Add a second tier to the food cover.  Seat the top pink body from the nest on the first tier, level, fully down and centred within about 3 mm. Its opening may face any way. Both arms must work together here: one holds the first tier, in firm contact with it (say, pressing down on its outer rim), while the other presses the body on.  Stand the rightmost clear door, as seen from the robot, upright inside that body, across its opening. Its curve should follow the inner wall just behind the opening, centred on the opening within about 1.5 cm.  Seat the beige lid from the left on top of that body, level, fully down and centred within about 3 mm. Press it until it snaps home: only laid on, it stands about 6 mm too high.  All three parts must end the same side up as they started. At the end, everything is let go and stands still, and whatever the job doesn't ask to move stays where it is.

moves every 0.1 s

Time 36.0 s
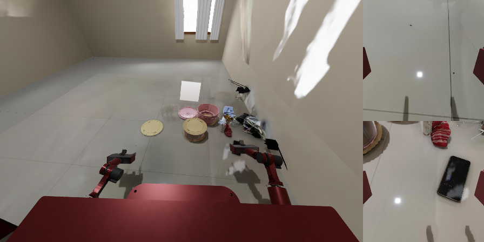C543 R608691385502567575600499498092e609655252 L395706374500569573600503498092e389658242 E500543

B505499498
R502498501 L500497502 B510498499
R502498501 L500498502 B514497499
B518496499
B519495500
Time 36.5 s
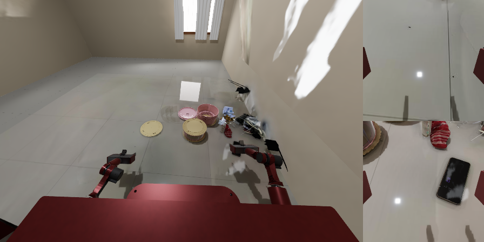C541 R603684387503567575600499497092e603647254 L390698378500569572600503497092e383650246 E500543

B519495500
B519495500
B519495500
B519495500
B519495500
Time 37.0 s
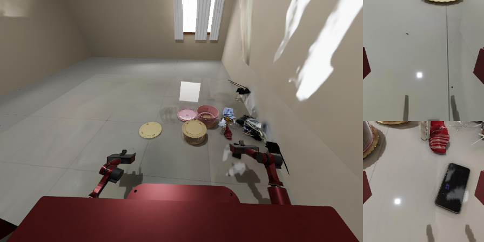C543 R608694389502567575600499498092e609657256 L395708378500569572600503498092e389660246 E500543

B519495500
B518495500
B518495500
B518495500
B519495500
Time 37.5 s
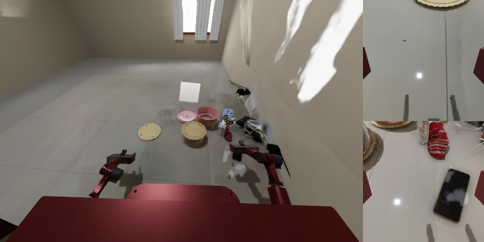C543 R607692386503567575600499497092e607656253 L394707378501569572600503496092e386658246 E500543

B519495500
B519495500
B519495500
B519495500
B519495500
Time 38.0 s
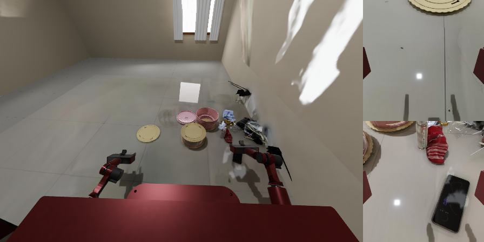C544 R606694383503567575600499497092e607658251 L393709374500569572600503497092e386660242 E500543

B519495500
B519494500
B519494500
B519495500
B519495500
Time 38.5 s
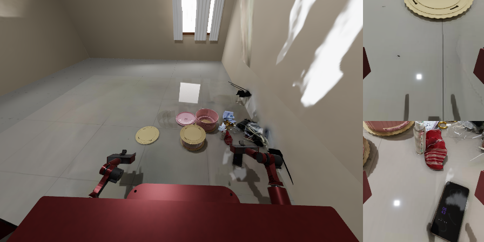C543 R613691384502567575600499499092e615654251 L400705372499569572600503498092e395657239 E500543

B519495500
B519495500
B519495500
B519495500
B518495500
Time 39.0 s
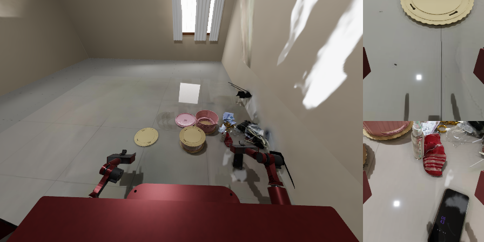C543 R605694384503567574600499496092e604657251 L392708377501569572600503496092e384660244 E500543

B518495500
B518495500
B519495500
B519495500
B519495500
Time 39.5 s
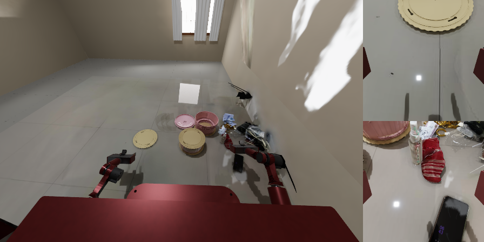C544 R609694384502567575600499498092e610657252 L396708374500569572600503498092e390660241 E500543

B519495500
B519495500
B519495500
B519495500
B519495500
